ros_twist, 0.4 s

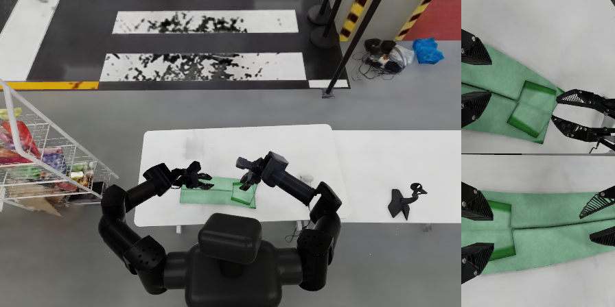R 407 -66 90, -11 45 -89, 96 -18 -21, 29. L 429 110 90, 7 -69 -72, -95 -26 15, 35. Camera 7 -4 1405, 41 0 -91, -4 -100 -1

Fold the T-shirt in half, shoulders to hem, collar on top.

right_twist: {linear: {x: -0.040, y: -0.218, z: 0.093}, angular: {x: 0.08, y: -0.20, z: -0.11}}
right_gripper: {position: 0.030}
left_twist: {linear: {x: -0.031, y: -0.073, z: 0.005}, angular: {x: 0.14, y: 0.25, z: 0.69}}
left_gripper: {position: 0.036}
